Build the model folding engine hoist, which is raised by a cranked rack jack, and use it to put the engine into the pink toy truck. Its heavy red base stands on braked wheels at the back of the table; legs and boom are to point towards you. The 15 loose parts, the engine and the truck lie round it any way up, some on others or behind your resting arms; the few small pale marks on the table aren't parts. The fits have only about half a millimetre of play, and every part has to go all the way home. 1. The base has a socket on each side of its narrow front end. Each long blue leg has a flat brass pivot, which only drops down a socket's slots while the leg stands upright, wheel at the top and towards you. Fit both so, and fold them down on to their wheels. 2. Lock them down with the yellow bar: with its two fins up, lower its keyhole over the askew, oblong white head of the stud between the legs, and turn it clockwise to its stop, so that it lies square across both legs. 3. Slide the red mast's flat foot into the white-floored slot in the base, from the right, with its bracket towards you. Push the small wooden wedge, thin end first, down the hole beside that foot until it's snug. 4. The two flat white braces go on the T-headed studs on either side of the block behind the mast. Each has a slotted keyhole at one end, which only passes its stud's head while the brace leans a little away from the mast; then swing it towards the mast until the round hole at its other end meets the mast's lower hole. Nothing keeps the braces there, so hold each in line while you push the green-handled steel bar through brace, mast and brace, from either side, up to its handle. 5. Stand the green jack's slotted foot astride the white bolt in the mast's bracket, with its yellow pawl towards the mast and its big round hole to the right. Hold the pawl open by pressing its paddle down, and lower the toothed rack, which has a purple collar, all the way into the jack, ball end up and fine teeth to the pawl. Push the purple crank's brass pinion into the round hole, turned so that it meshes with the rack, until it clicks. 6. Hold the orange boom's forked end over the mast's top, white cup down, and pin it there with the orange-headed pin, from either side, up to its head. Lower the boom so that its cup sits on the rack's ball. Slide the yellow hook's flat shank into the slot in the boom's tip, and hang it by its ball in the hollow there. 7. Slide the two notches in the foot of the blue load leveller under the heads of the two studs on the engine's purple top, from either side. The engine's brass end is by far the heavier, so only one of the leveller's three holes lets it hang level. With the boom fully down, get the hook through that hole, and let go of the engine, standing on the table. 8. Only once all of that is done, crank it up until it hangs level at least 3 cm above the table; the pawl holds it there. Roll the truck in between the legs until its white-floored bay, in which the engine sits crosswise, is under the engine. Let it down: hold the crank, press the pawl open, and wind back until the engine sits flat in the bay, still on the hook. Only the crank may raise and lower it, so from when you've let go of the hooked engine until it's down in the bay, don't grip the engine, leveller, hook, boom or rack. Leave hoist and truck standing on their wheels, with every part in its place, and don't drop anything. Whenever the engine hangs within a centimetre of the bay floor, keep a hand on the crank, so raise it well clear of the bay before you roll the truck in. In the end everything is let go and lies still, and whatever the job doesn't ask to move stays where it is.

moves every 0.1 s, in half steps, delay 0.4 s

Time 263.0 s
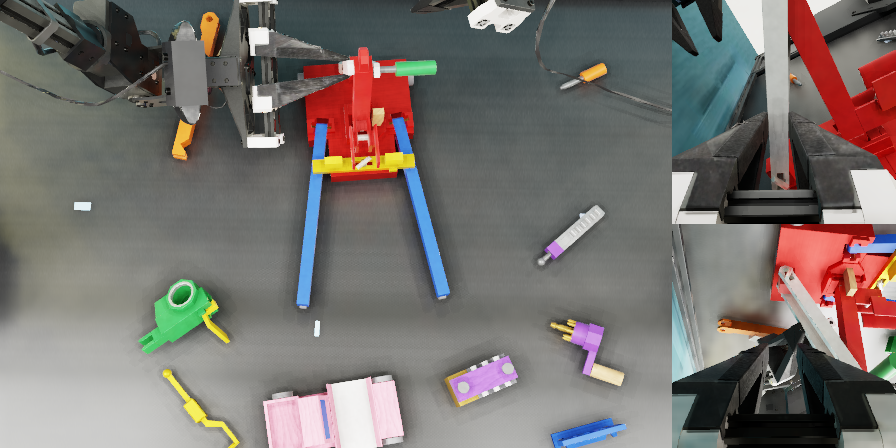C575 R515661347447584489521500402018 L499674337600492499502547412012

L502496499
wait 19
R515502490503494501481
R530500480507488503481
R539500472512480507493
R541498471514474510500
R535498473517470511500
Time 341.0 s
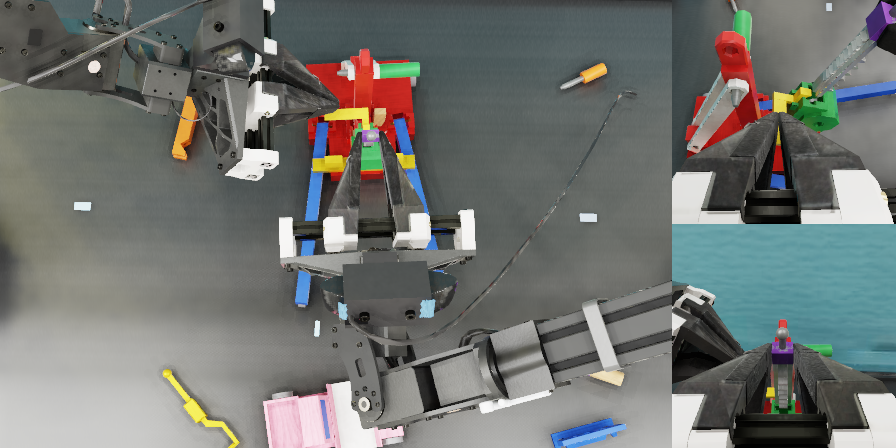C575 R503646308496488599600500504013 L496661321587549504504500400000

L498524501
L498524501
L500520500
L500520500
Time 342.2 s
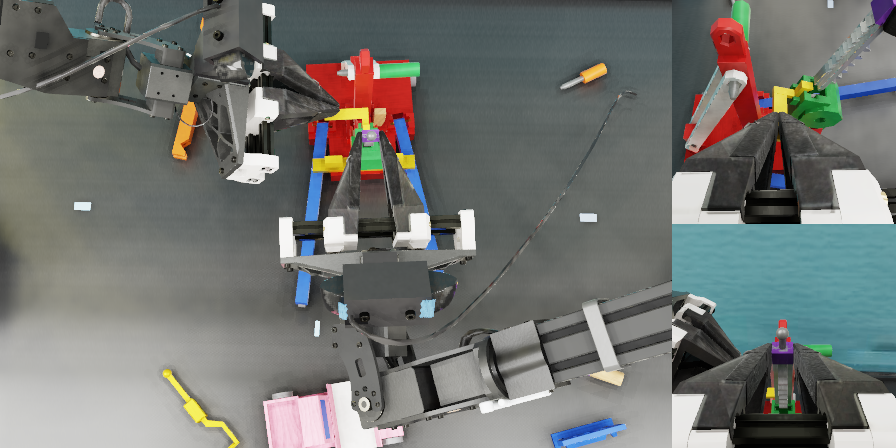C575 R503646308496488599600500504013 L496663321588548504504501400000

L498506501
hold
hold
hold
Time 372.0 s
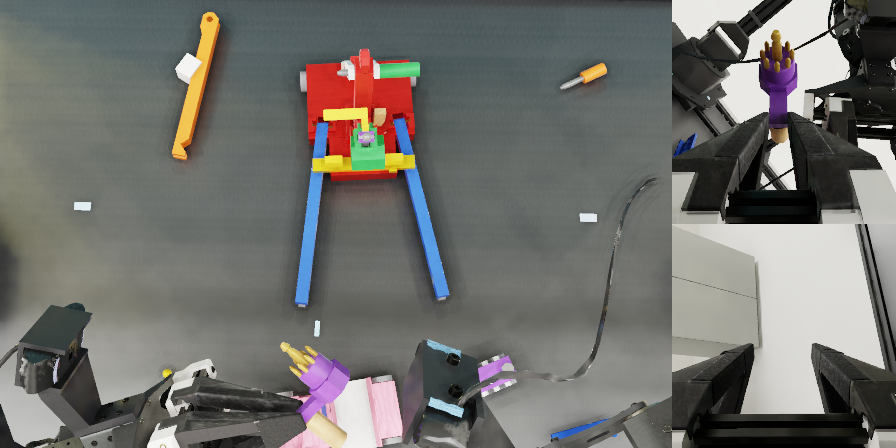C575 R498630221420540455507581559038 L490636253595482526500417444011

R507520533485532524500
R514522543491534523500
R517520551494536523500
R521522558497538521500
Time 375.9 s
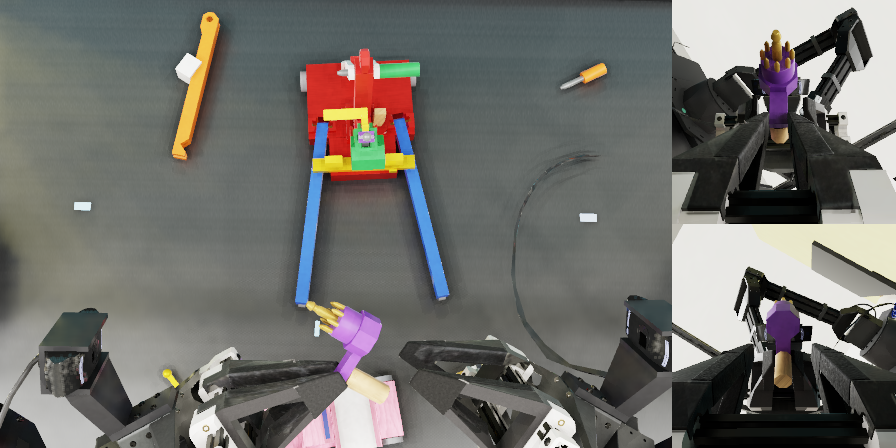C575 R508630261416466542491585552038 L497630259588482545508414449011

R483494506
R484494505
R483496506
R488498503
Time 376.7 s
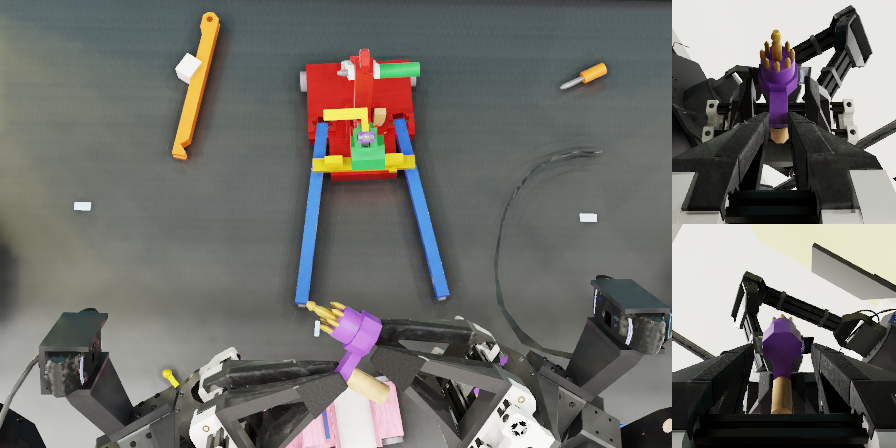C575 R502627265416466542491585552038 L497630259588482545508414449011

hold
hold
hold
R499498498500500500462
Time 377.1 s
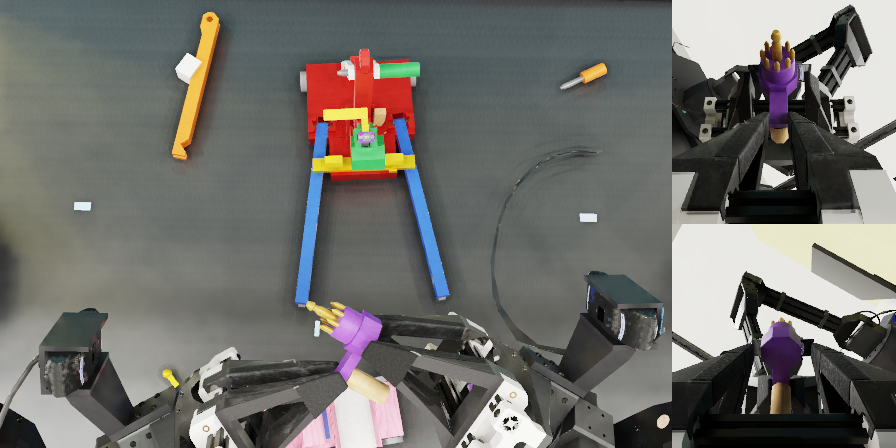C575 R501627265416466542491585552038 L497630259588482545508414449011

R499500498500500500462
R500502500500500500475
R500500500500500500475
R500500500500500500475
hold
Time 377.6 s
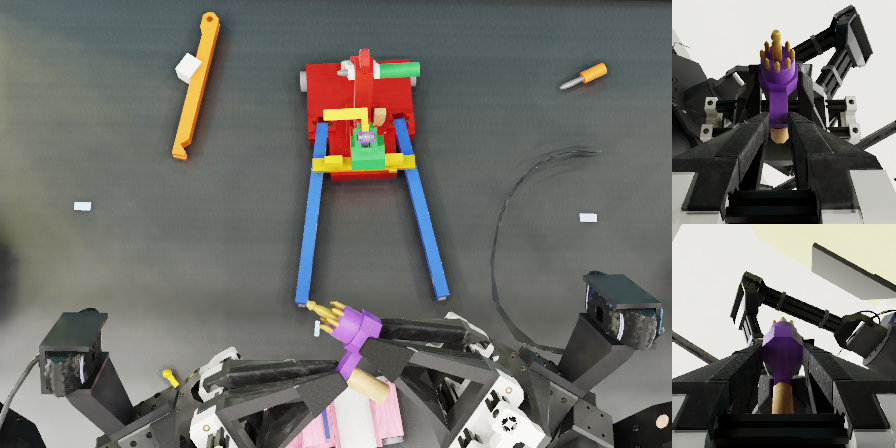C575 R501627265416466542491585552025 L497630259588482545508414449011

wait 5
L500502500500500500514
L502502499500500500514
L500500500500500500511
hold
hold
hold
hold
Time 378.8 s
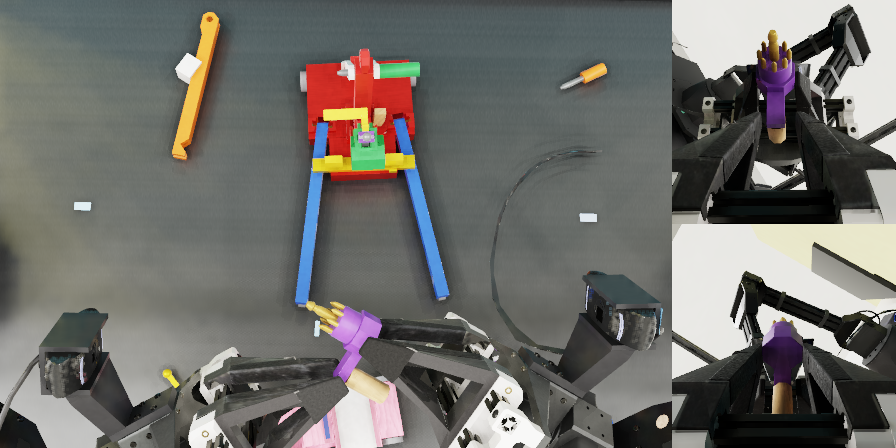C575 R501627265416466542491585552025 L497630259588482544508415449023

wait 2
R500504514493502497490 L481506493
R502506529485502495490 L464508481
R505508552474502493490 L450518482501496504500
R512508569466504491490 L443528482501492509500
R515518574462504489490 L469538515504482517500
R518522572459504489490 L497542543505476523500
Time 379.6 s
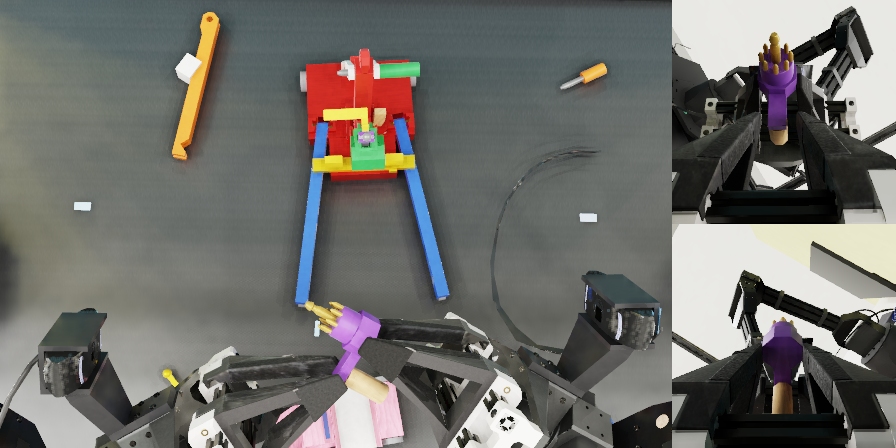C575 R501627266416467542492586551025 L496630259587482545509414449023

R516518554470504491490 L511536546505480518500
R518520550468504492490 L519538555503478519500
R521524546467502493490 L522542555503476522500
R520522542470502494490 L520536549501478521500
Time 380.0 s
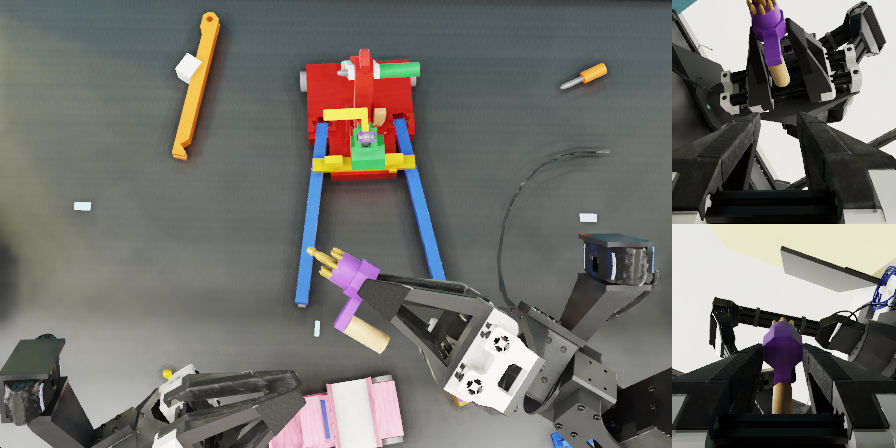C575 R501629276415481549497594533025 L489635258585487551518416449023

R522524541470502494490 L521536553499480520500
R523528540465502494490 L520542556498478523500
R522526533471502495490 L518538553499480520500
R522526531469504496490 L517542558498480523500
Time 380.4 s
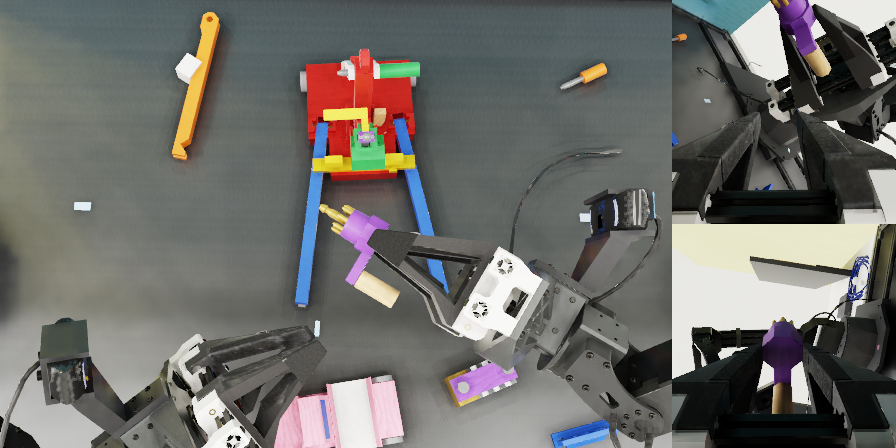C575 R503631284415494552502599514025 L492642268579497562535420451023

R524530530466504496490 L516544561496480524500
R523530528469502496490 L516540557497480521500
R525530527469502496490 L513540561494480520500
R527534523465502497490 L512544562495480522500
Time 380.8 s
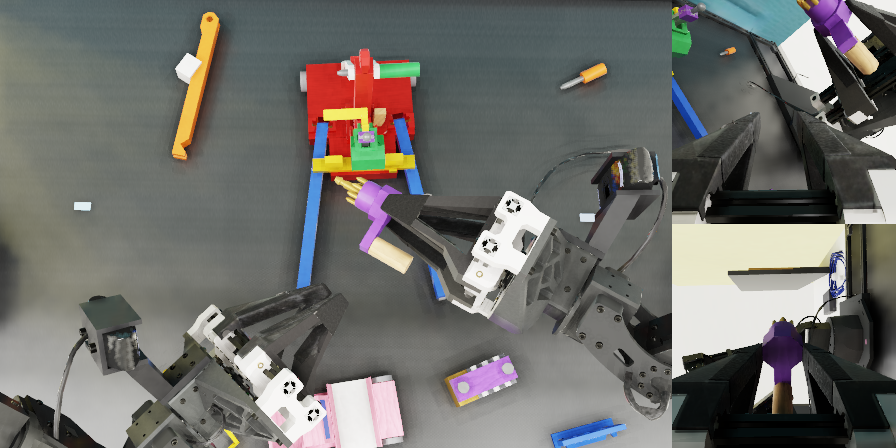C575 R506635290415506553504600496025 L496649277570507571551426457023

R523530521469504496490 L508538552496484519500
R525532517466502496490 L506534549494484516500
R528536517460504497490 L506532546494486516500
R531540515454504499490 L505520530495490510500
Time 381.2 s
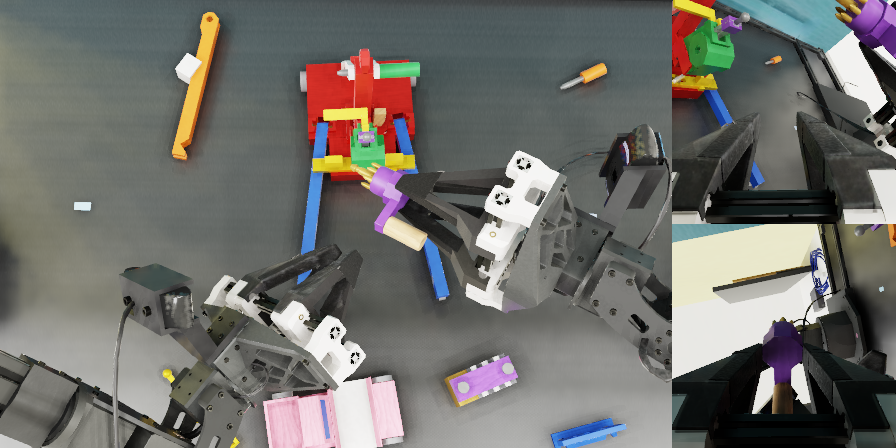C575 R509638294416516551505597477025 L498657288559517579566433465023

R532540513451504498490 L503508515498494504500
R532540508451504498490
R529540505451504498490
R529538498452504500490 L501498497
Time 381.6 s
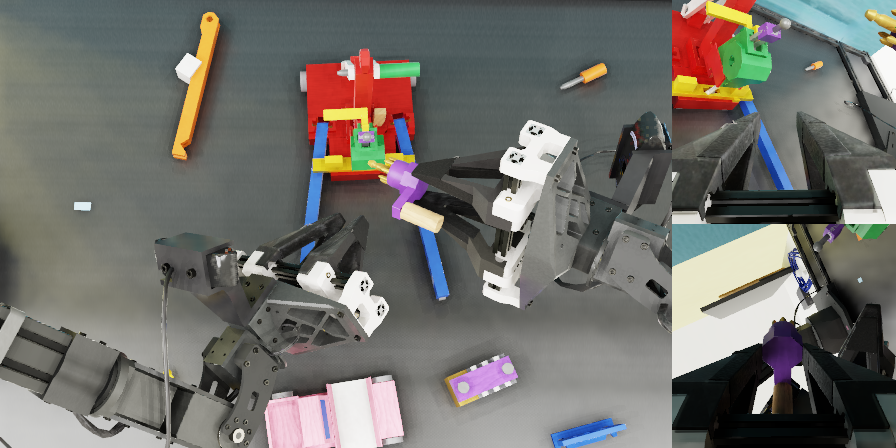C575 R512642297416528547505590456025 L499663296549525583575440474023

R528538496451504501490 L502496496
R527536494451504501490 L501496497
R525536491452504500490
R523534487452504500490
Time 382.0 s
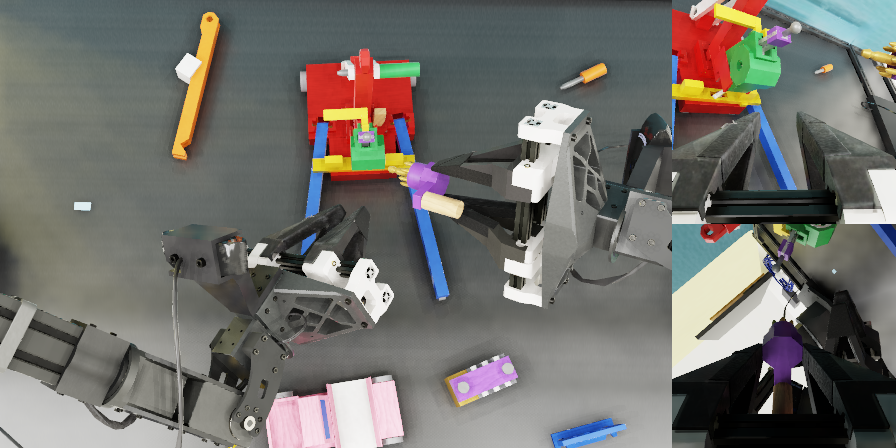C575 R517647298417540539503573432025 L499664298548527584576440476023

R522532486451504501490
R521530484451506501490
R520528482451506501490
R517528482452504503490
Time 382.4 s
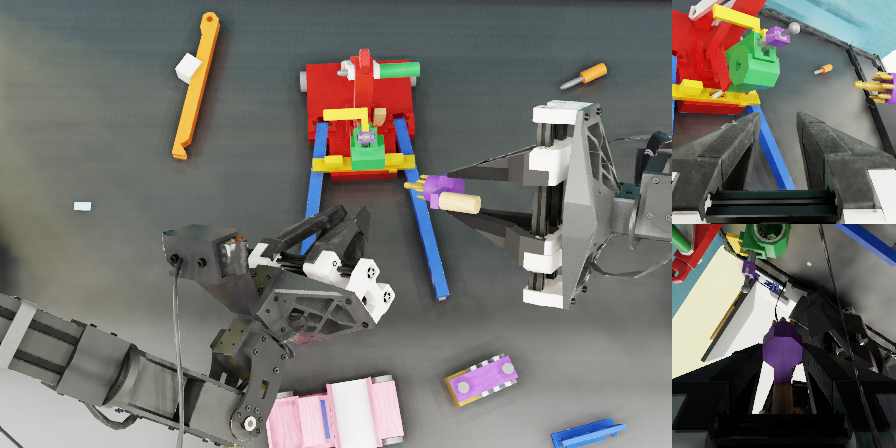C575 R520651297416547528501552414025 L500664298548527584576440476023

R516526480452504503490
R514526481452506503490
R511524481448508505490
R507522481444510506490
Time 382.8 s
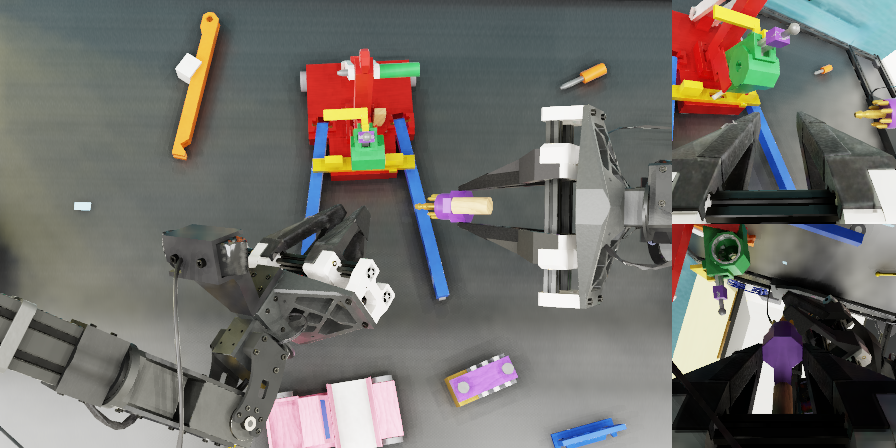C575 R523654294416552515498525403025 L499664298547526584576440476023

R508520483443510504490
R506518484446508502490
R505518485448508501490
R503518486448508501490
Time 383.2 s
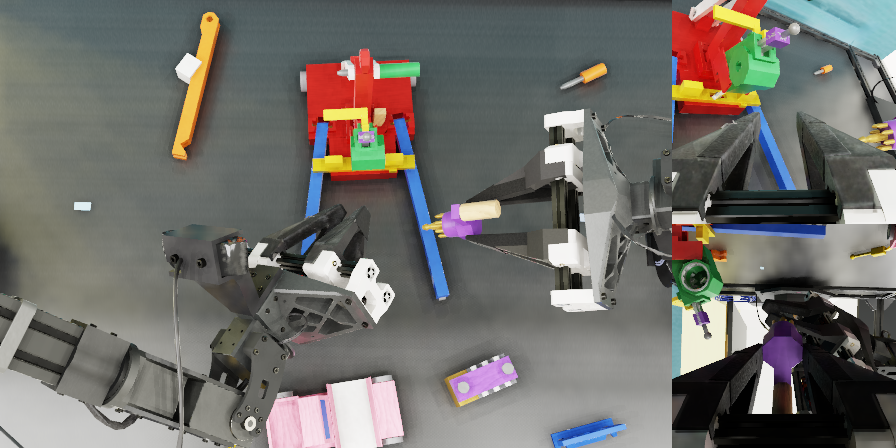C575 R524656291415552503496500400025 L499664298547526584576440476023

R503520486448508501490
R501518490448510501490
R498518494445512500490
R498518497445512500490
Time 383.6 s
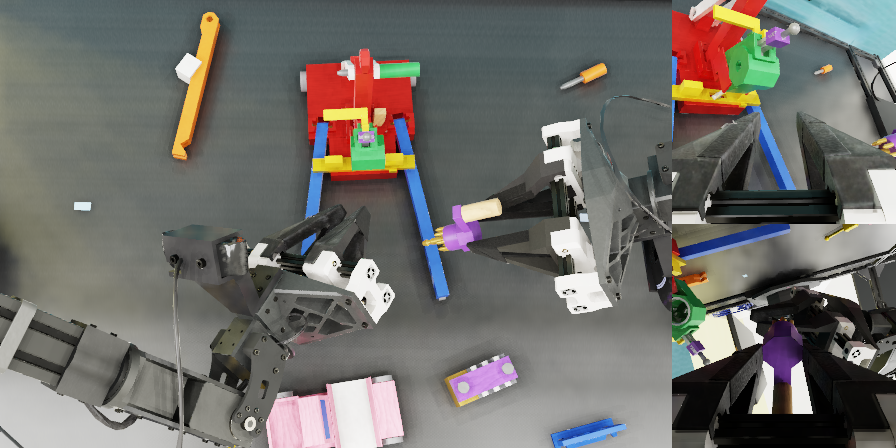C575 R524657289413549491493471405025 L499664298547526584576440475023

R496518501447512499490
R495520503446512497490
R494520506446514497490
R493520512447516499490
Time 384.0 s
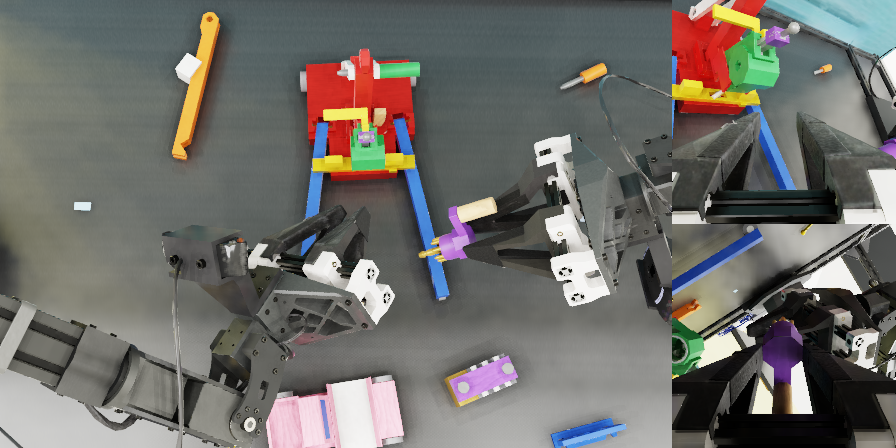C575 R523659288412544482490446417025 L499664298548526584576440475023

R493518514445516500490
R493518519445516500490
R493516522446518502490
R492512524448518505490
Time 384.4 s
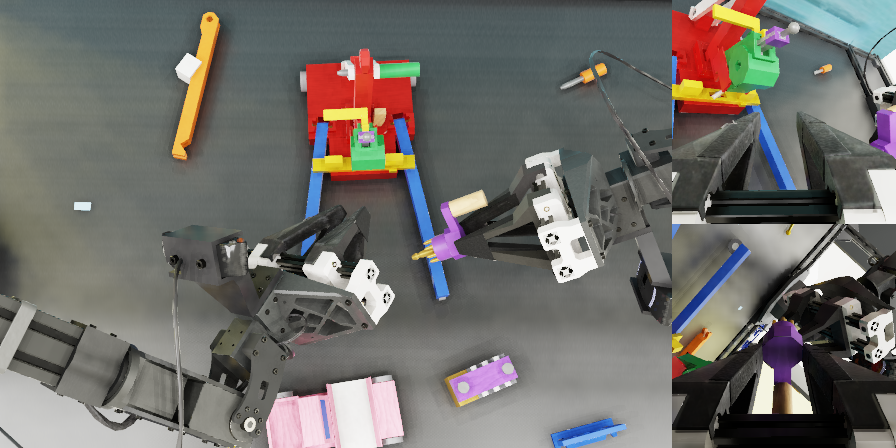C575 R522662289411539475485425436025 L499664298548526584576440475023

R493510529448520505490
R495510532448522505490
R495508537449522507490
R496506541451522508490
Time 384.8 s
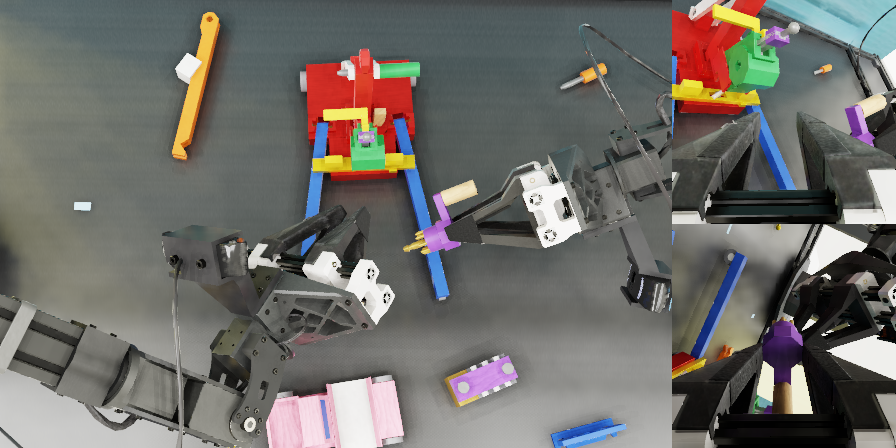C575 R521665292409531472481410460025 L499664298548526584576440475023

R498506544450524511490
R498506549450524511490
R500506550453524512490
R504508554456526512490
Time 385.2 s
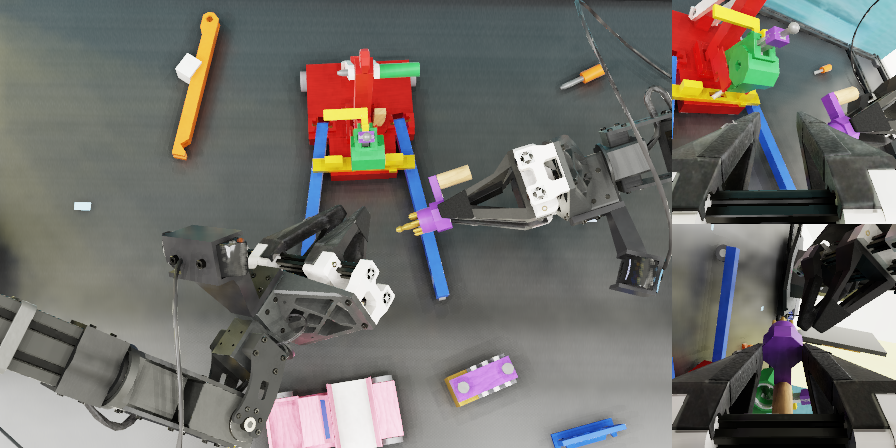C575 R520667297406522474481403488025 L499664298548526584576440475023

R506506553458526513490
R505502537471518510490
R504502531475516509490
R502504529475514509490
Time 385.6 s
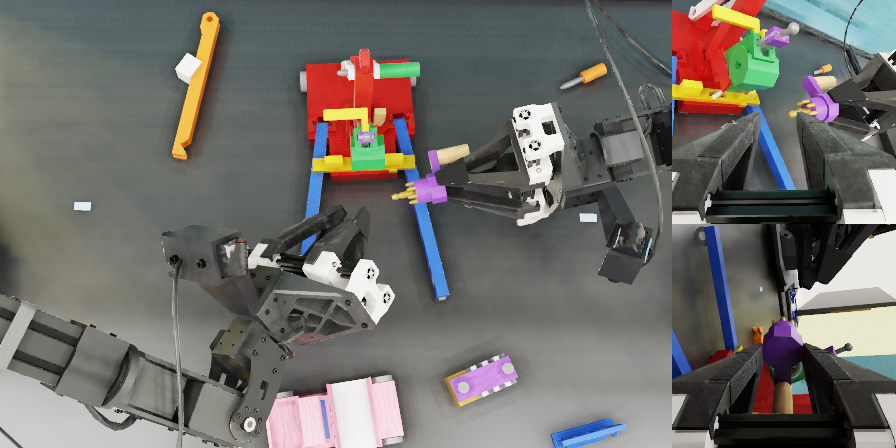C575 R519669305402511482486402515025 L499664298548526584576440475023

R504500524480512506490
R497498517486510504490
R488500508489506502490
R486498504491504504490
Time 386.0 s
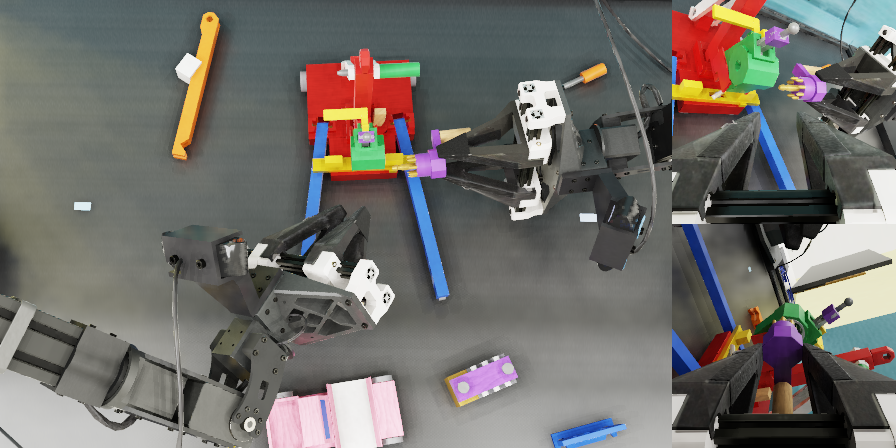C575 R519670311401504490493405531025 L499664298548526584576440475023

R484498498492502503490
R484498498492502503490
R483498497492502503490
R488498496494502502490
